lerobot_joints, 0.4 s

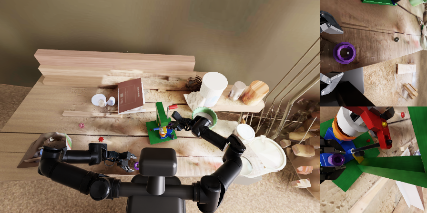R joints 123 -135 -104 -93 -51 32 21, 519 -83 84, 30 65 -70, 91 -42 0, 26. L joints 76 106 23 -127 33 -1 -21, 214 164 51, -6 -70 -71, -100 8 0, 81. Camera -110 -7 1276, 56 0 -83, 4 -100 2
{"right_j1.pos": 122.7, "right_j2.pos": -135.3, "right_j3.pos": -104.2, "right_j4.pos": -92.6, "right_j5.pos": -50.8, "right_j6.pos": 32.2, "right_j7.pos": 21.4, "right_grip.pos": 24, "left_j1.pos": 76.4, "left_j2.pos": 105.8, "left_j3.pos": 23.4, "left_j4.pos": -127.2, "left_j5.pos": 32.7, "left_j6.pos": -0.9, "left_j7.pos": -20.5, "left_grip.pos": 76}

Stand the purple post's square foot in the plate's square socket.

{"right_j1.pos": 123.7, "right_j2.pos": -135.9, "right_j3.pos": -103.5, "right_j4.pos": -91.2, "right_j5.pos": -49.9, "right_j6.pos": 30.7, "right_j7.pos": 21.6, "right_grip.pos": 11, "left_j1.pos": 76.4, "left_j2.pos": 105.8, "left_j3.pos": 23.3, "left_j4.pos": -127.2, "left_j5.pos": 32.7, "left_j6.pos": -0.9, "left_j7.pos": -20.5, "left_grip.pos": 76}
